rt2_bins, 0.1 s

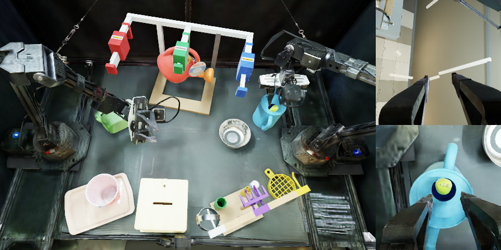R 132 -319 151, -26 -5 -96, 3 100 -6, 32. L -49 90 247, -63 -64 43, 63 -10 77, 27. Camera -317 -1 840, 45 -1 -89, 2 -100 2

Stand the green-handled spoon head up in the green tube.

0 128 128 126 128 128 128 118 128 128 128 128 128 128 141
